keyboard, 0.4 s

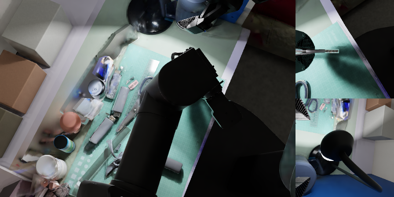R 88 678 383, -54 82 20, 29 -4 96, 105. L 123 823 240, 9 97 21, -81 20 -56, 7. Camera 878, 0 97 23, 100 0 0

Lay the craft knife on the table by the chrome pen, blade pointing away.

L> d25 f2 w47 i6 q13 l7 x4
